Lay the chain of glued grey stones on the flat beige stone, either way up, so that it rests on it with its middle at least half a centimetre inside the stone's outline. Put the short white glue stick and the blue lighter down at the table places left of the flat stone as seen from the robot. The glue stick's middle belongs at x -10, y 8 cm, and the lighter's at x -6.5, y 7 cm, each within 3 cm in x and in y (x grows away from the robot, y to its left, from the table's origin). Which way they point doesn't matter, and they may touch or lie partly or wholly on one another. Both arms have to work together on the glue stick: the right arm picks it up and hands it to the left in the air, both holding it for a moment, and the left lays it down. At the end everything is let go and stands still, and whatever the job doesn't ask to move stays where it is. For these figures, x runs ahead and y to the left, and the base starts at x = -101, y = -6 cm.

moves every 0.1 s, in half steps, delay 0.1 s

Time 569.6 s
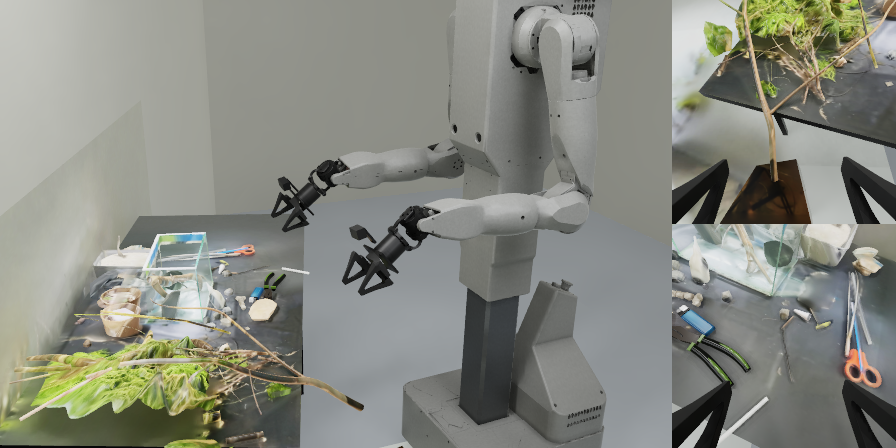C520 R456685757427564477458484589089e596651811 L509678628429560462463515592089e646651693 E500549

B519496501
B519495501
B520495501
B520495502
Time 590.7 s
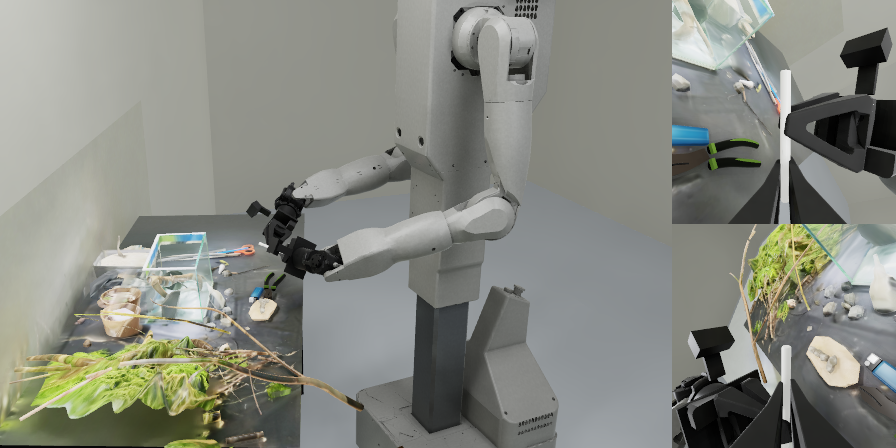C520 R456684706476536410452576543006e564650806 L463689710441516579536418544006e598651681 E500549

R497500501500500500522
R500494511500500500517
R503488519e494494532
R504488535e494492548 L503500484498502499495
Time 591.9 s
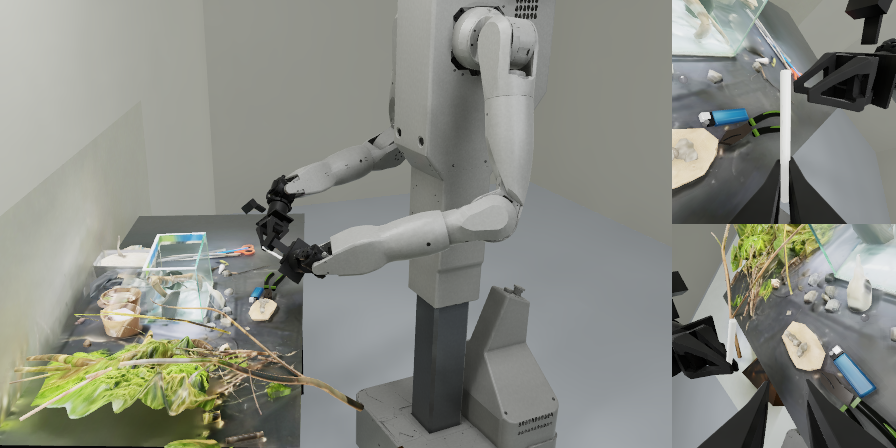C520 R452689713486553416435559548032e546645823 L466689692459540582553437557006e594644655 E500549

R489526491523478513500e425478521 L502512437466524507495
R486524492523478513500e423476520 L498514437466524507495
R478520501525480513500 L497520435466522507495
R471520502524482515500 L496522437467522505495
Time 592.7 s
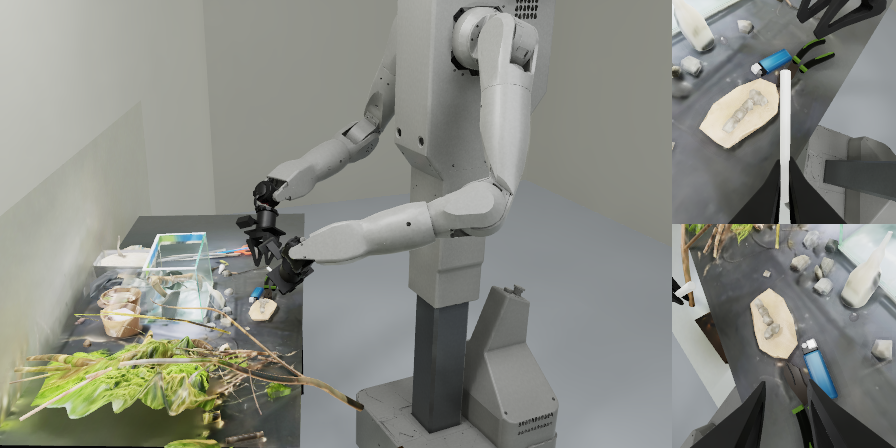C520 R450701709497576435414531540033e522638824 L467699672481572567577469556006e583633636 E500549

R475520497525480513500 L496526441467522505495
R468516499524482515500 L495524443467524505495
R477516492522482514500 L495522443468522508495
R487522490521480512500 L495524443468522508495
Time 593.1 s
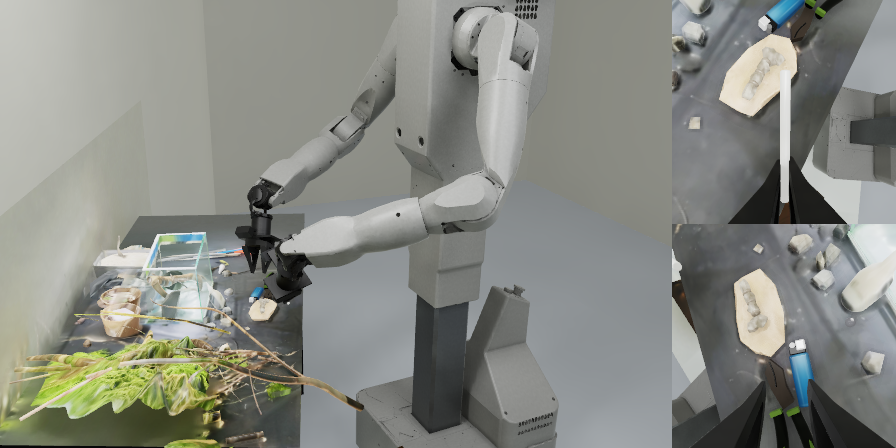C520 R446705708496585448407516532033e511634821 L468706663488585552586483548006e578628631 E500549

R487522490522482510500 L496526446469522506495
R487512494515490507500 L497516463479512502495
R487504490510490507500e463482485 L493508471483510503495
R495510491511488505500e463480485 L496512470483512503495
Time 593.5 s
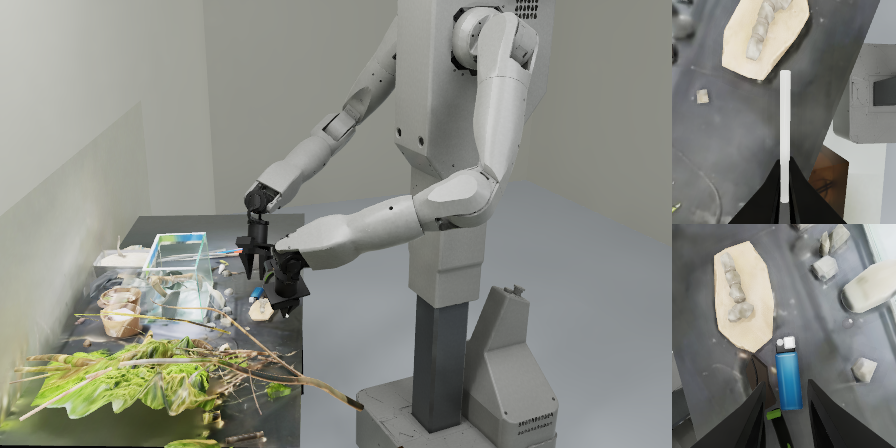C520 R444709708496591458403507524033e504631818 L468710656491592539591492540006e575626629 E500549

R491510491513490506500 L497514468483514503495
R483502494508494506500 L497510472488508503495
R492504494507494503500 L497506477490504502495
R501508494504496500500 L500506480493504501495
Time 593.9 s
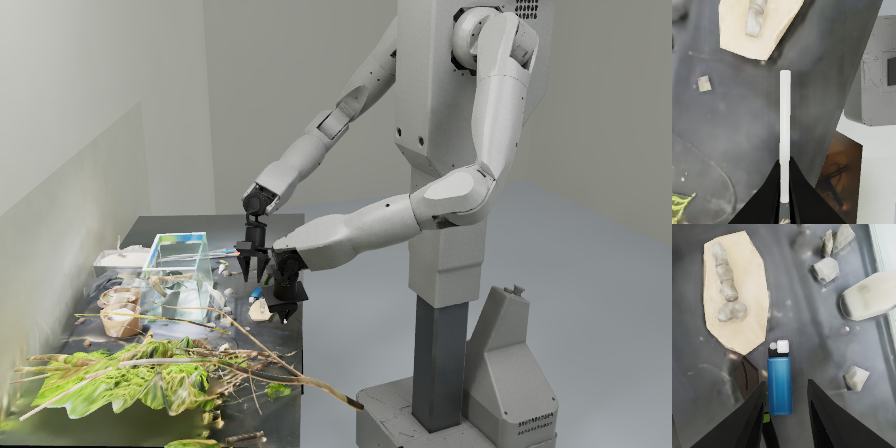C520 R442711707494593464402501519033e500629815 L467713651492595531594498533006e574624628 E500549

R503510493503496499500 L499508482495504502495
R503510493504496500500 L497508481495502502495
R501508494 L499508482493502501495
R501504492e485490493 L499504487
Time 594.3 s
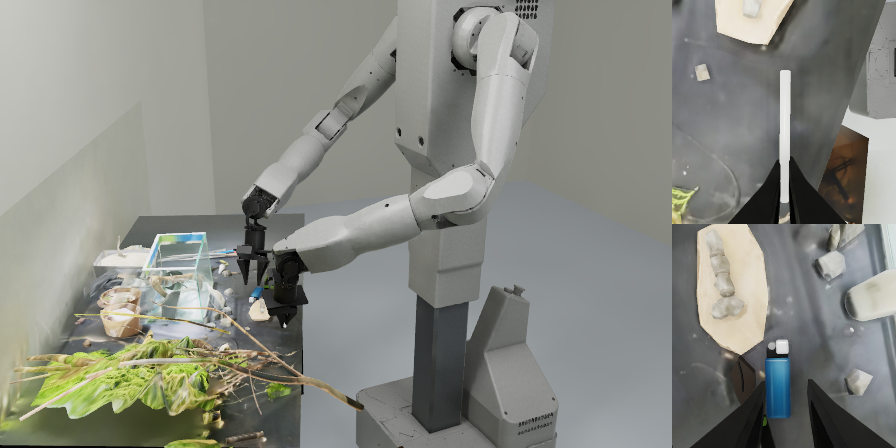C520 R442713707494594466402500517033e498628814 L468715648492596527595499531006e574624628 E500549

R503502493e486490496 L499500493
L497498492
R496496500 L499498493
L498498495
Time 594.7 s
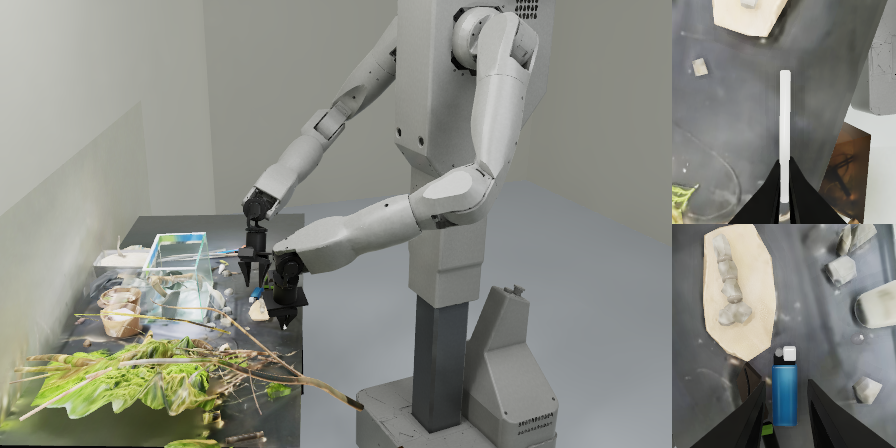C520 R443714705496594466401501517033e497628813 L468715648492596527595500531006e574624628 E500549

L498498495
L498498495
L499498497
hold
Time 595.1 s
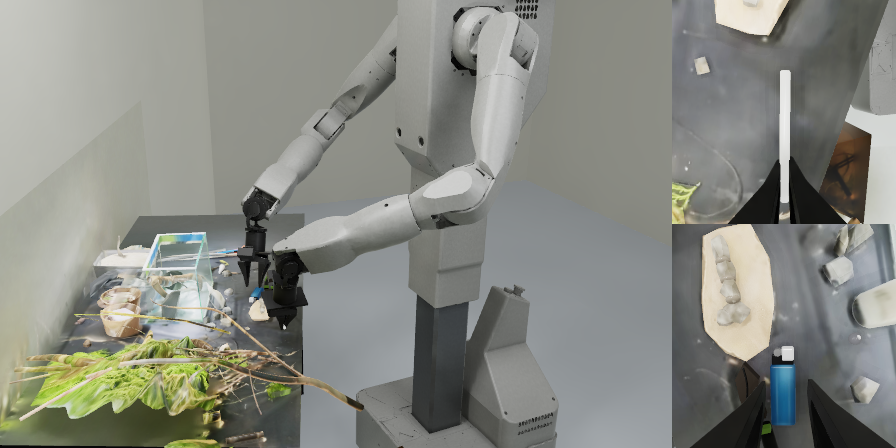C520 R443714705495594467401501517033e497628813 L467715647491596527595500531006e573624628 E500549

hold
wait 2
R500504496 L500504500
R498510490501500503500 L499506502
R499512488 L498508504501502498495
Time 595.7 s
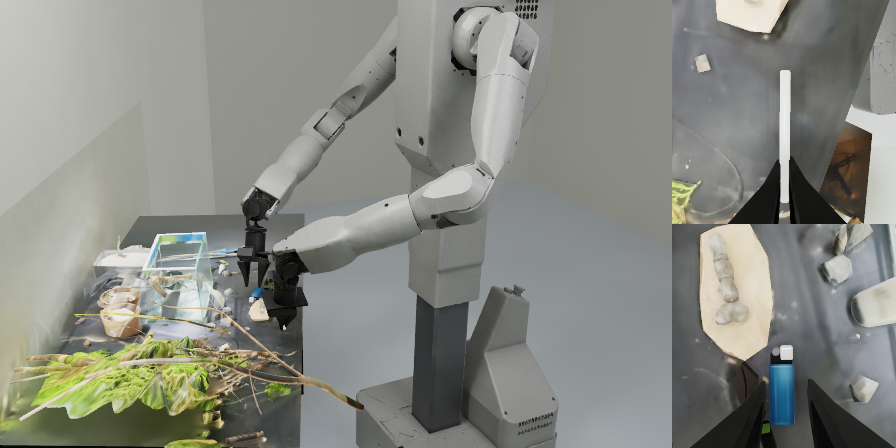C520 R442715707495594468402500518033e497628812 L468715647491596526595500531006e573624628 E500549

R502506486 L500506504
R505506485 L497504503
R504510486 L497504507
R502514490e492496490 L495504511
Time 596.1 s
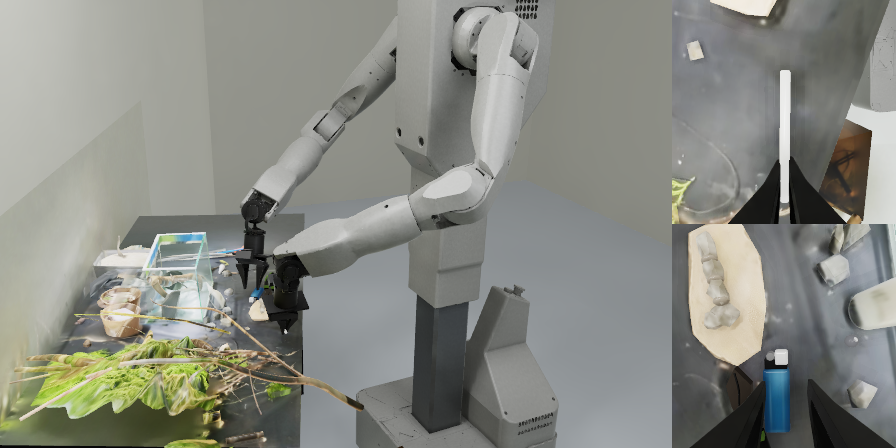C520 R442716705494594467402500518033e497628811 L468716645492596526595499531006e573624628 E500549

R504516491e491494491 L497510507
R503512493 L498514505
R498508495 L498514505
R502512495 L499514508
